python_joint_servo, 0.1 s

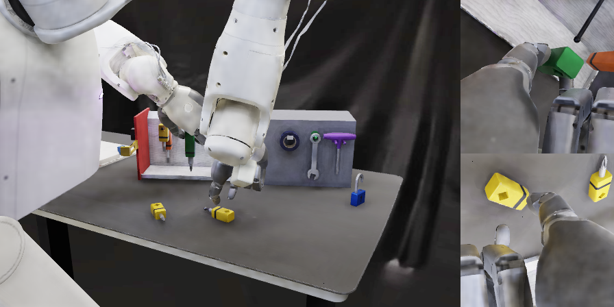R joints 133 -47 -102 120 -67 -45 -11, 302 -283 48, -4 27 -96, -98 17 9, 35, tips -45 -77 198, -42 -119 196, -23 -77 97, -3 -80 91, 15 -86 82. L joints 95 1 -28 88 -138 43 -8, 441 -104 122, 68 40 -61, 37 -91 -18, 23, tips -41 83 196, -41 114 196, -20 77 100, 0 78 93, 19 82 85. Camera -416 -695 397, 84 46 -29, 48 -87 0
right.servo_j([2.317, -0.827, -1.784, 2.090, -1.162, -0.784, -0.195])
right.gripper.move(0.035)
right.move_thumb(-0.045, -0.077, 0.198)
right.move_index(-0.042, -0.119, 0.196)
right.move_middle(-0.023, -0.077, 0.097)
right.move_ring(-0.003, -0.080, 0.091)
right.move_little(0.015, -0.086, 0.082)
left.servo_j([1.658, 0.015, -0.492, 1.544, -2.402, 0.742, -0.148])
left.gripper.move(0.023)
left.move_thumb(-0.041, 0.083, 0.196)
left.move_index(-0.041, 0.114, 0.196)
left.move_middle(-0.020, 0.077, 0.100)
left.move_ring(0.000, 0.078, 0.093)
left.move_little(0.019, 0.082, 0.085)

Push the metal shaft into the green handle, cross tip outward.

right.gripper.move(0.038)
right.move_thumb(-0.045, -0.078, 0.198)
right.move_index(-0.042, -0.118, 0.196)
right.move_middle(-0.023, -0.077, 0.098)
right.move_little(0.015, -0.087, 0.082)
left.servo_j([1.662, 0.012, -0.495, 1.542, -2.402, 0.733, -0.144])
left.gripper.move(0.000)
